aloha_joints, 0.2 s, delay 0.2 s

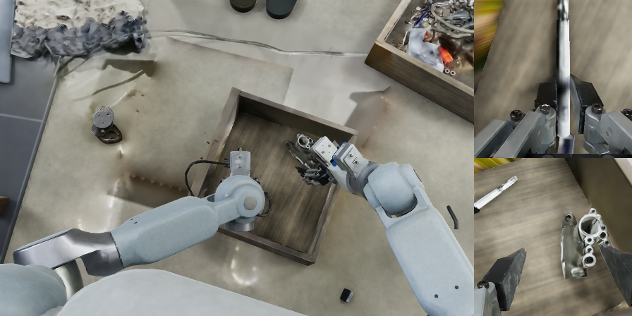R joints -44 55 -17 84 6 -28 -33, 461 -64 111, 31 51 -80, 90 -42 8, 70. L joints 54 -73 21 -83 -79 18 -65, 378 78 21, 33 9 -94, 28 -96 0, 12. Camera 108 6 1182, 27 8 -96, 29 -96 0
[0.949, -1.275, 0.372, -1.444, -1.380, 0.315, -1.137, 0.12, -0.775, 0.968, -0.292, 1.465, 0.105, -0.486, -0.578, 0.69]

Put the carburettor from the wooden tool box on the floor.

[0.941, -1.270, 0.386, -1.443, -1.387, 0.309, -1.139, 0.00, -0.796, 1.018, -0.246, 1.352, 0.119, -0.380, -0.507, 0.68]
